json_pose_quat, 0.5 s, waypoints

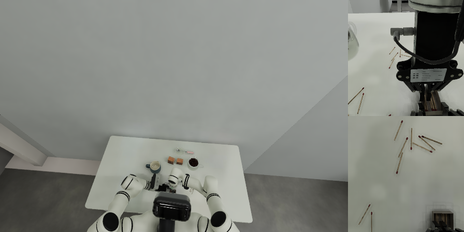R 259 -46 22, 1 0 -100, -100 7 -1, 5. L 251 -17 16, -6 -78 -62, -100 8 1, 31. Camera -43 -13 1319, 62 -3 -79, -1 -100 3
{"right": {"position": [0.259, -0.046, 0.022], "rotation": [0.001, -0.682, 0.731, -0.003], "gripper": 0.005}, "left": {"position": [0.251, -0.017, 0.016], "rotation": [0.322, 0.612, -0.660, 0.295], "gripper": 0.031}}

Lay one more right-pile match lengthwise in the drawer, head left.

{"right": {"position": [0.267, -0.079, 0.031], "rotation": [0.001, -0.836, 0.548, -0.002], "gripper": 0.011}, "left": {"rotation": [0.323, 0.611, -0.660, 0.295], "gripper": 0.030}}
